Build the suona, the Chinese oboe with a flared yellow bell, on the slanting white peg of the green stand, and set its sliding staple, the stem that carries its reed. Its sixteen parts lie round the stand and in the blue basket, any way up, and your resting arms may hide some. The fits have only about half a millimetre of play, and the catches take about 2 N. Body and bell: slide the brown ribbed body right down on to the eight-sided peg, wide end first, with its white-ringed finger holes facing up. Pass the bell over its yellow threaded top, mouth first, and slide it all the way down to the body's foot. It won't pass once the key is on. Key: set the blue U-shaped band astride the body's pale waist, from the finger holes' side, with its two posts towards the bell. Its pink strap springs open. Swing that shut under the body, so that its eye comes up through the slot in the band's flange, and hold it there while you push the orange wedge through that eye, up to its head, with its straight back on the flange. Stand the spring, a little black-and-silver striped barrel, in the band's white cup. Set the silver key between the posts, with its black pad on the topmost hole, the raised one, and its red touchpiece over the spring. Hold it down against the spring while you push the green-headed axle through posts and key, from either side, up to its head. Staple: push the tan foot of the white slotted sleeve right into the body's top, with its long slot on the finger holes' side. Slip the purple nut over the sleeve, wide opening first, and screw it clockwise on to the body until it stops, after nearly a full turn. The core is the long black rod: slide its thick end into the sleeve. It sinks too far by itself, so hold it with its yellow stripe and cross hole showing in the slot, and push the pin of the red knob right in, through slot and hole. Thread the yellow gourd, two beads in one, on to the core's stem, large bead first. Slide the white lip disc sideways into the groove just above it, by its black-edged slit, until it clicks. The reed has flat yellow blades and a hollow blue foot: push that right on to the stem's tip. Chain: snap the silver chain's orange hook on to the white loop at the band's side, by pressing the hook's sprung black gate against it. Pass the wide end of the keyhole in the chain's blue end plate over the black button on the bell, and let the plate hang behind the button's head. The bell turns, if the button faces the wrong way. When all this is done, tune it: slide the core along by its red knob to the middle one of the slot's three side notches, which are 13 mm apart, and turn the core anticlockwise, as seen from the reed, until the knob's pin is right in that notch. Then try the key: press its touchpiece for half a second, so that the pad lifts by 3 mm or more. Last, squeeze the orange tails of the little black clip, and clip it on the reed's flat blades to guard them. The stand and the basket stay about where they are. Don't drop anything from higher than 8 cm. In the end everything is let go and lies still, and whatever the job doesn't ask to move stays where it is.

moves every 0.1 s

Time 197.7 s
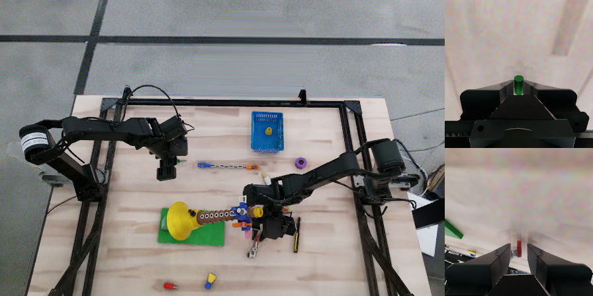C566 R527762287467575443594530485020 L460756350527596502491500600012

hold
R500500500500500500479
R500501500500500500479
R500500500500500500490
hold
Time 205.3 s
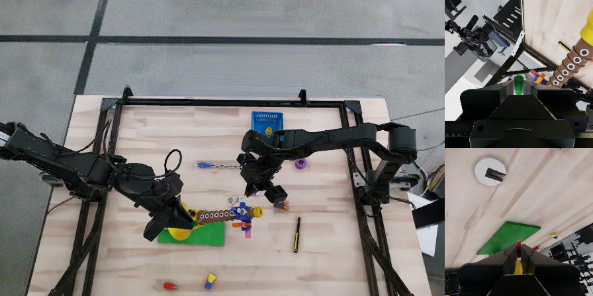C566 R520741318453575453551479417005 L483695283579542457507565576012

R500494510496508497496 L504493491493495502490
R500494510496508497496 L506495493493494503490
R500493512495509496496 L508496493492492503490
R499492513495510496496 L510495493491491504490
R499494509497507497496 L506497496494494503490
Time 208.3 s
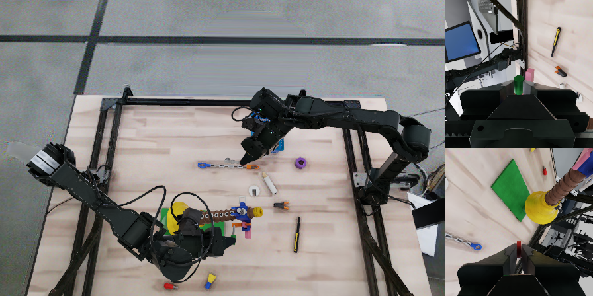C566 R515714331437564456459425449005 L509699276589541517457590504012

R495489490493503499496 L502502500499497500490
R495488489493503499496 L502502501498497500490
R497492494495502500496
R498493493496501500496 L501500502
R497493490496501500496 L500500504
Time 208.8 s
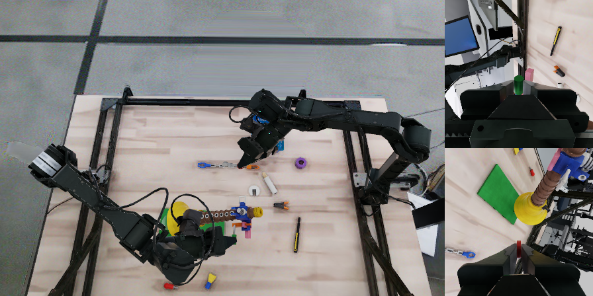C566 R514710327437561452456421457005 L510699277589541520458591501012

R496491487495501499496 L500501505
R496490488495501499496 L500501505
R496491488495501500496 L500501505
R496492488494501499496 L500501505
R497491487494501499496 L500501505
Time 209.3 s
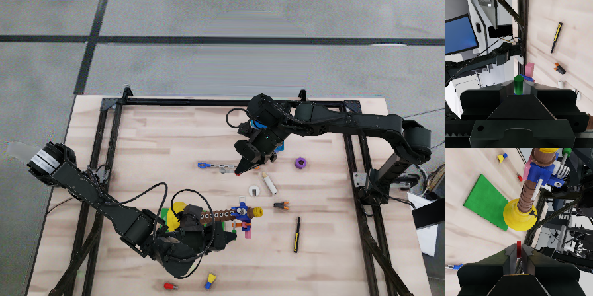C566 R511706320436557449454418466005 L510699280589541520458591501012

R498493491496500500496 L500500504
R498494491496500500496 L500501502
R498492490496500499496
R498491487495500499496
R498491487495500499496
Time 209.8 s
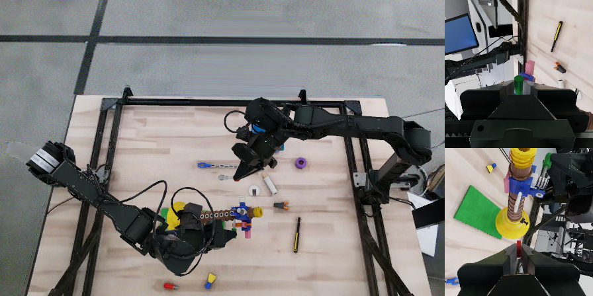C566 R510702316437555445452417472005 L510699281589541520458591501012

R498492487495501499496
R498491487494501499496
R498491487494500499496
R499493490496500499496
R500492489496500499496
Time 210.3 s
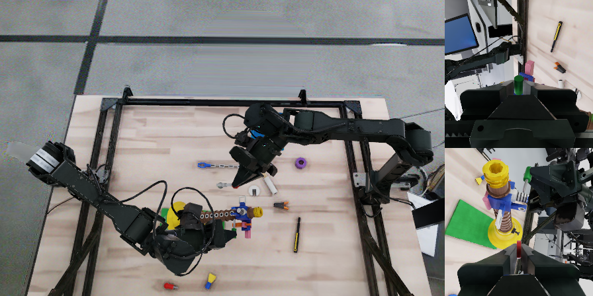C566 R509698309438551441450416480005 L510699280589542520458591501012

R500492488495500499496
R500491487495499499496
R500491487495499499496
R499491487495500499496
R499492488495500498496
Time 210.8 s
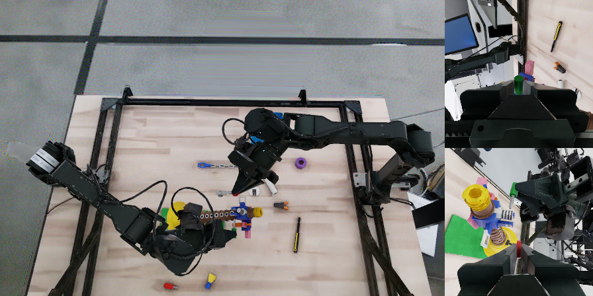C566 R509694303439547437448416487005 L510699281589542520457591501012

R500492489496500499496
R500493490496499499496
R501494490496499499496
R501494491496500499496
R501494492497500499496
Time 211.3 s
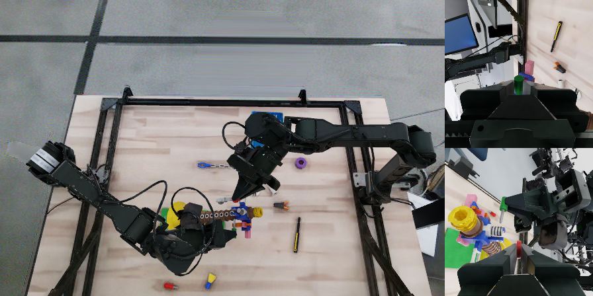C566 R509691298440544434446416492005 L510699281589542520457591501012

R500495493497499499496
R500495494
R500496494498500499496
R501497494
R502497495498500499496
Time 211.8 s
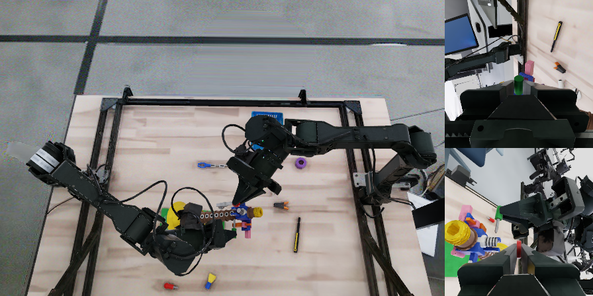C566 R509689295441543432445417495005 L510699281589542520457591501012

R502499496
R502500496498500499496
R502500496
R502500497498499500496
R502501498
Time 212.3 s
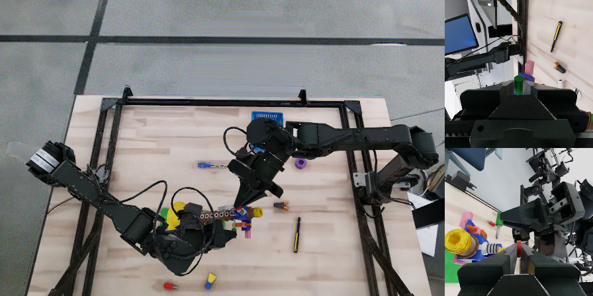C566 R510689293442542430444417497005 L510699281589542520457590501012

R502502499
R502503500
R503503500
R503503500
R502503500
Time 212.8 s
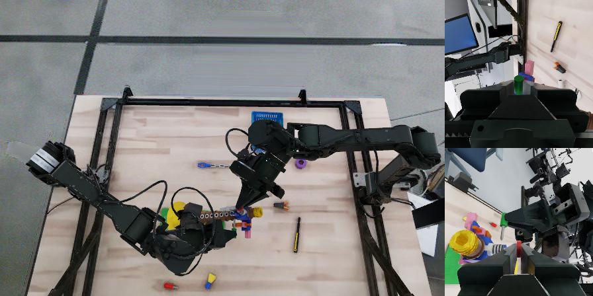C566 R512691293442541430444417497005 L510699281589542520457590501012

R502503500
R502502500
hold
hold
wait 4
R501501499501502500496
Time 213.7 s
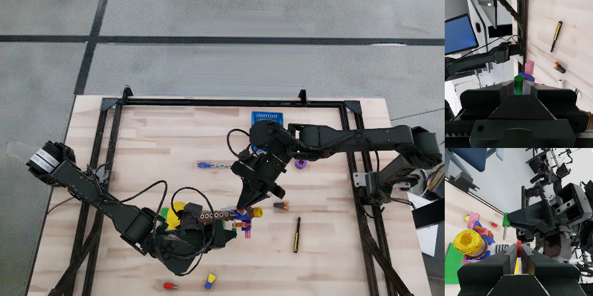C566 R512692293442541430444417498005 L510699281589542520457590501012

R503501497
R502501497500502500496
hold
hold
hold
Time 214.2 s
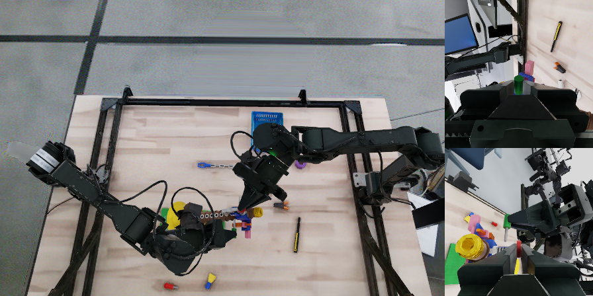C566 R513692292440542431444417499005 L510699281589542520457590501012

hold
R501501500501500500496
R501501500502499499496
R500500501502499500496
R500500501502499500496
R500500500502499500496
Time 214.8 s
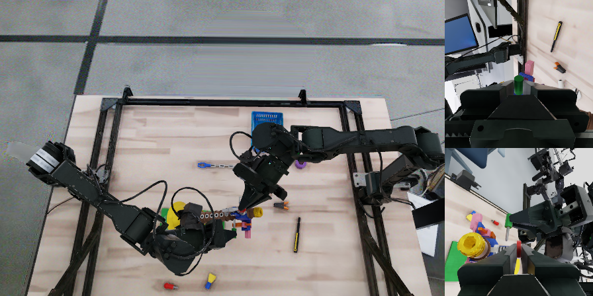C566 R513692292441544432444417496005 L510699281589542520457590501012

R500500500503499499496
R500501500
R501502501
R501502500
R502502500
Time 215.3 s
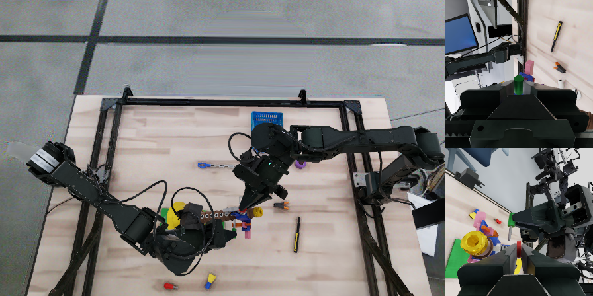C566 R514693292442546433443418493005 L510699281589542520457590501012

hold
R501502499
hold
R500500498
hold
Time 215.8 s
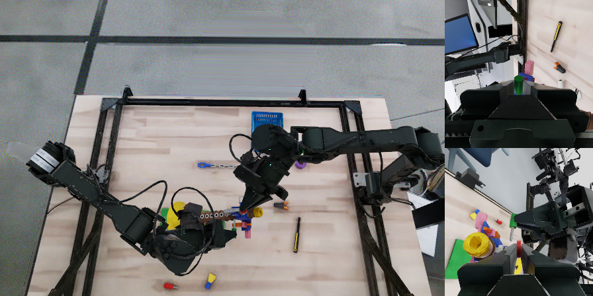C566 R514693292442546433443418493005 L510699281589542520457590501012

hold
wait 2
R500501500
hold
R500501500499501500496
R501500500
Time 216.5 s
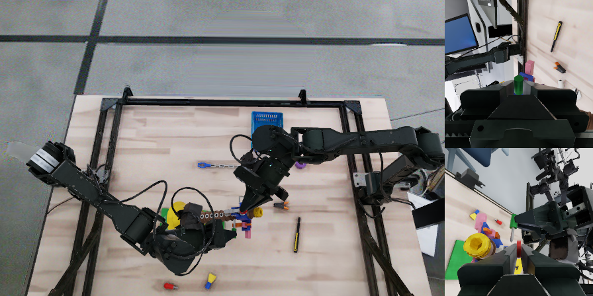C566 R514694292442545433443418494005 L510699281589542520457590501012

hold
R500500501
R500500501499500501496
hold
hold
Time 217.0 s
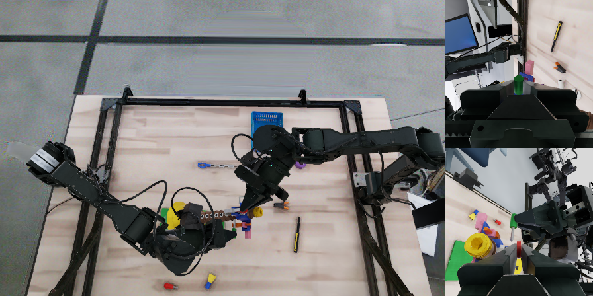C566 R514694292441544433444418495005 L510699281589542520457590501012

hold
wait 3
R501501500499501500496
R502503500
R502503500498501500496
R501503500
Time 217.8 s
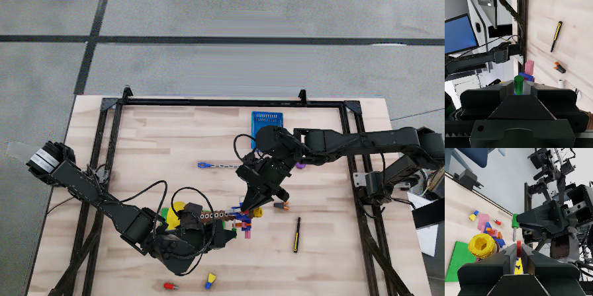C566 R515694292440543432444417497005 L510699281589542520457590501012

R501502500499501500496
R502503500
hold
hold
hold
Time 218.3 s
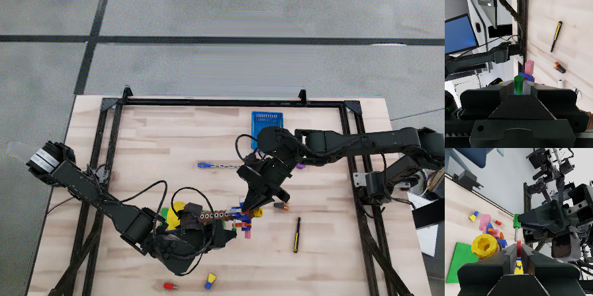C566 R515695292440542433444417498005 L510699281589542520457590501012

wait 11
L500500502501499501490
L500499503
L500499503501499502490
L500500503501498503490
L500499503
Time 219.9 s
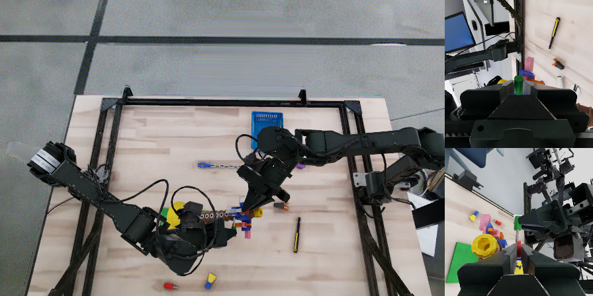C566 R515695292440542433444417498005 L510699282587544522455589502012

L500500503
L501500503
L500500504
L500500503
L500500502
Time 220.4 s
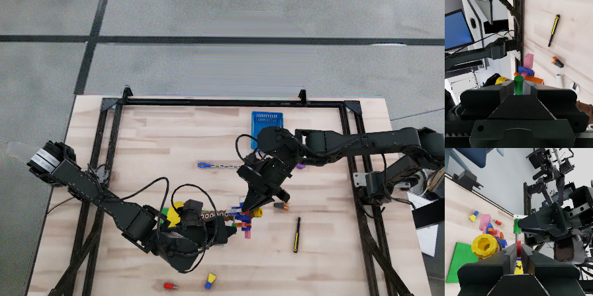C566 R515695292440542433444417498005 L510699283587544522454589501012

L501499503
L501499503
L500500503
L499500503
L499501503
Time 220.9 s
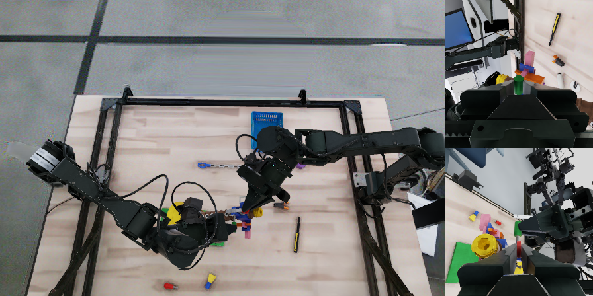C566 R515695292440542433444417498005 L510699284587544522454589501012

L500501502
L500500502
L501500504
L500500502
hold
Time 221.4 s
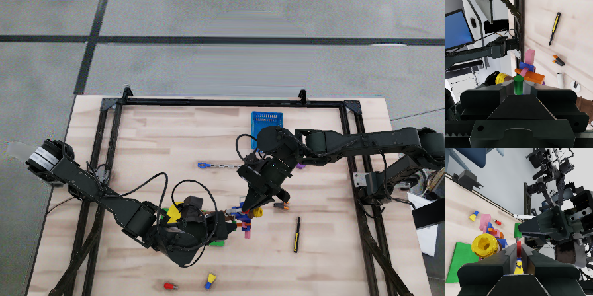C566 R515695292440542433444417498005 L510699285587544522454589501012

hold
hold
hold
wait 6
L501500502
L500500503
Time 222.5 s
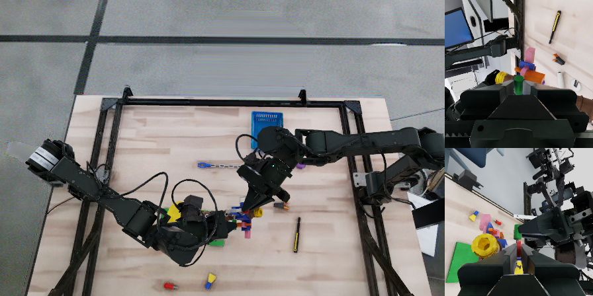C566 R515695292440542433444417498005 L510699286587544522454589501012

L500500504
L500500504
L500500503
L500500502
L501500502
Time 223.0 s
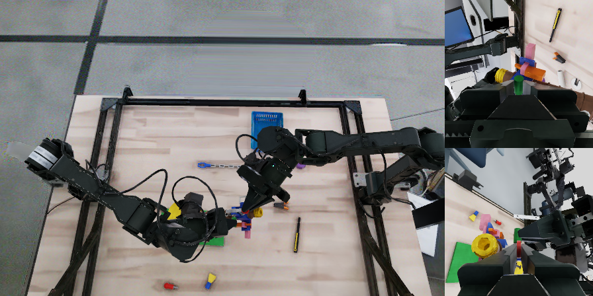C566 R515695292440542433444417498005 L510699287587544522455589501012

L501499502
L501499502
L501498503
L500498503
L499499503
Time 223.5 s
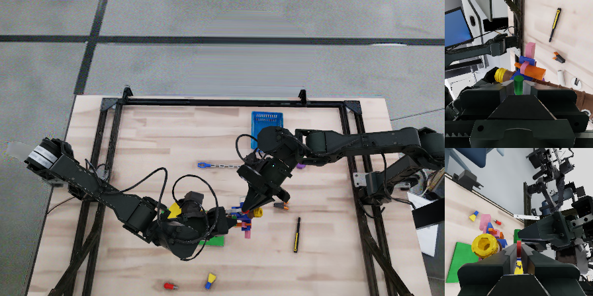C566 R515695292440542433444417498005 L510699288587545522454589501012

L499500503
hold
L499500501
L500500501
L501500502
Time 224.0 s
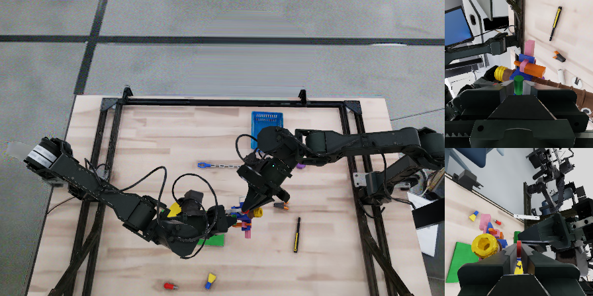C566 R515695292439542433444417498005 L510699289587544522455589501012

hold
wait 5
R500499500499500500514 L500500500500501501514
R499500500499501500512 L500500500500500501512
R500500500500501500510 L500499500500500500510
hold
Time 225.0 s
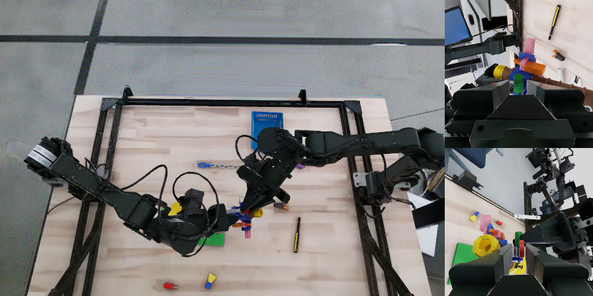C566 R515696292439543433443418500016 L510699289586545522454589501022

R500498501
R499498501
R499498501
R500498500
R500498500
R500498500
R500498501
R500498501
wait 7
L497499499
L494498498
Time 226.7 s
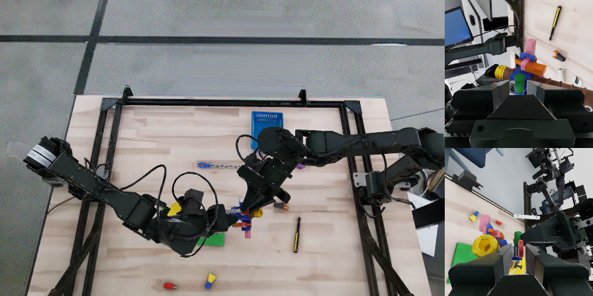C566 R515695292439542433443418499016 L510698289587545522454589501022

L492497498
L493498498
L493498499
L494498499
L495499499
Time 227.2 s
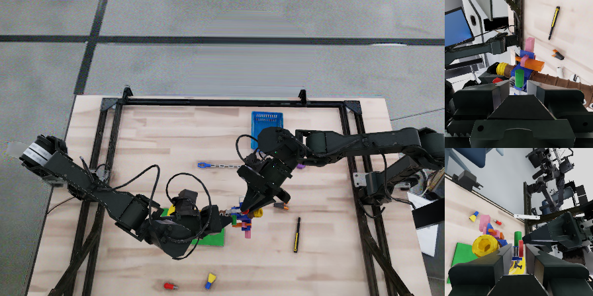C566 R515695292439542433443418499016 L507697288587545522454589502022

L496499499
L496499499
L496500499
L496499500
L496499499
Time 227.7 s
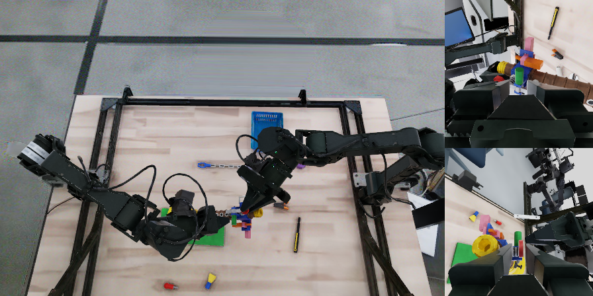C566 R515695292439542433443418499016 L504696288587545522454589502022

L496499499
L496499499
L496499500
L497499499
L496499499
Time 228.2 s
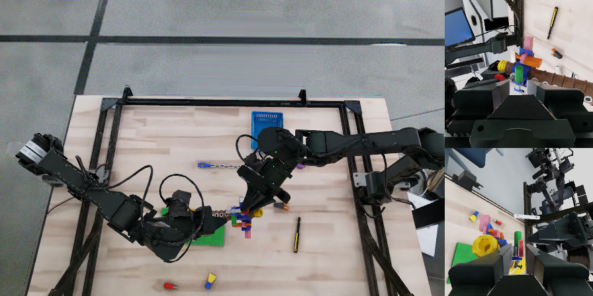C566 R515695292439542433443418499016 L503695287587545522454589502022

L496499499
L496498499
L498499500
hold
hold
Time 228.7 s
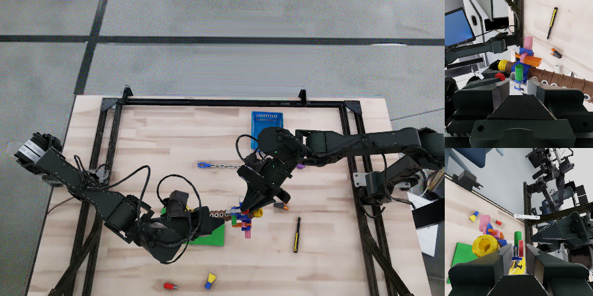C566 R515695292439542433443418499016 L502694287587545522454589502022

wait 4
R506496507
R512492514
R516489516
R516489514
R510484497501503499500
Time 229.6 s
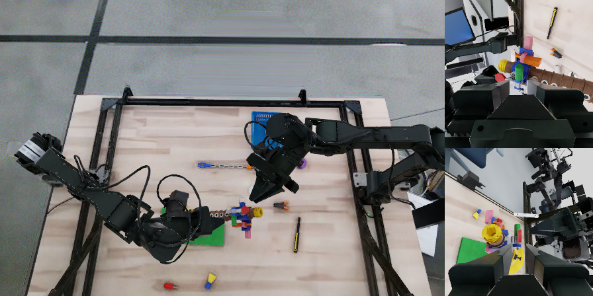C566 R521691297439543433443418499016 L502694287587545522454589502022

R505479482502507498500
R507472470501511498500
R511468469500514498500
R517490473503511495512
R520512480506508492512
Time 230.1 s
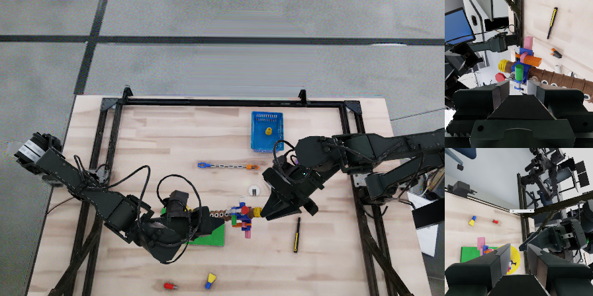C566 R526681284431549447439421505023 L502694287587545522454589502022

R519522485507504491507
R518525490507503491500
R519530494508501491500
R519532495508500491500
R519531498509500491500
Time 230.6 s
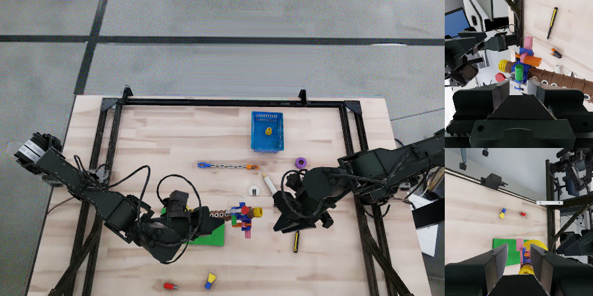C566 R536695280438566457428431497027 L502694287587545522454589502022

R519532500510499491500
R518530501510499492500
R519530502510498492500
R521530504510498492500
R519528504509498492500
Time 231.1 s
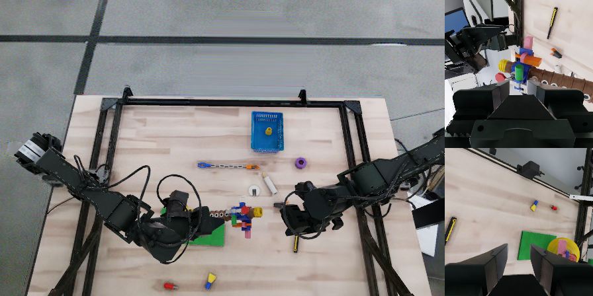C566 R546710281450580467419443484027 L502694287587545522454589502022

R519526505510497492500
R522527506511496492500
R520526506510497493500
R520525507510497493500
R522526510511496492500
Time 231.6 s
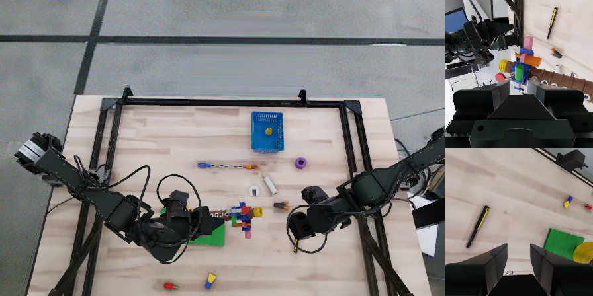C566 R557722284463591480414458470027 L502694287587545522454589502022

R518521509509496493500
R517521511510496494500
R520524514513496493500
R516519511510497494500
R515518513511497494500
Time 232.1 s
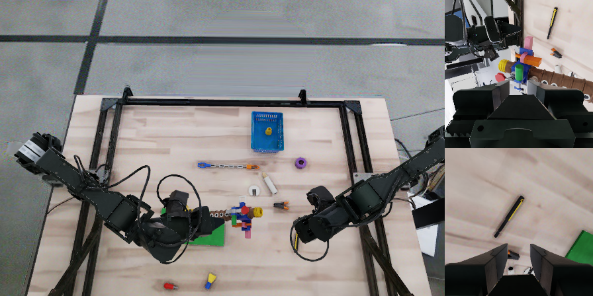C566 R565732290474596494413474458027 L502694287587545522454589502022

R516521517514495494500
R517524522517494493500
R514521522517495494500
R508519523518496495500
R503518524518495496500
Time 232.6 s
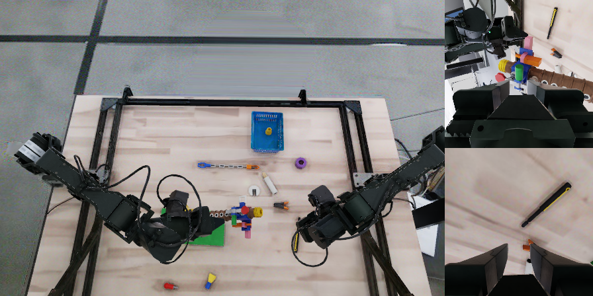C566 R572742300483596520416496446027 L502694287587545522454589502022

R493516525518496498500
R486514525518497500500
R477511523517500503500
R471509521515501504500
R473507516511501504500
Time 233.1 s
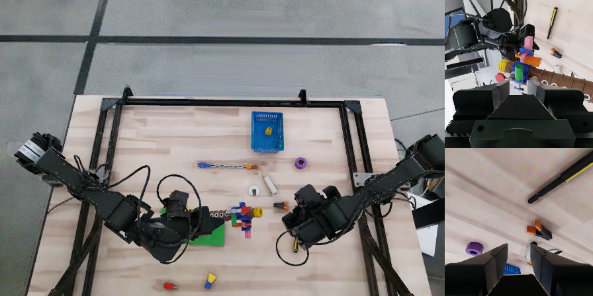C566 R562748312480587546417510445027 L502694287587545522454589502022

R474507517511502505500
R474507518511502505500
R475506518510503505500
R484504511507502503500
R488504510506501502500
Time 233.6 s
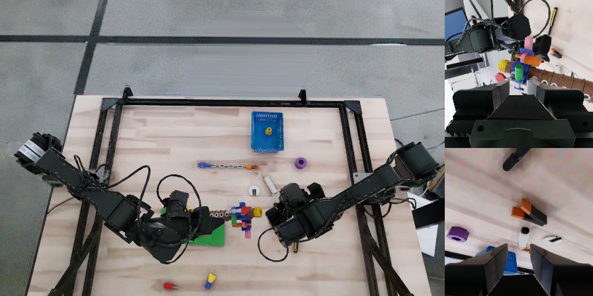C566 R551752319476577559415512450027 L502694287587545522454589502022

R489504510506501501500
R489504510505501501500
R492503508504501501500
R494503506504501501500
R494502505503501501500
